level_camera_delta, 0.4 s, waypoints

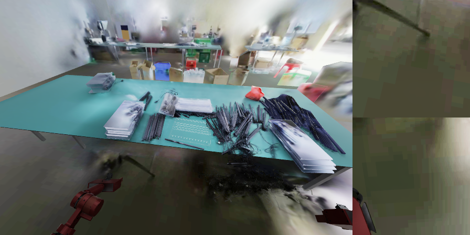R 623 631 100, 5 98 18, 97 0 -25, 74. L -392 793 332, 2 79 61, 100 -2 -1, 74. Base. Head 0 40. Camera 767, 0 64 77, 100 0 0

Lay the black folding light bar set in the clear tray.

R500500500 L500500500500500500500 B520501514
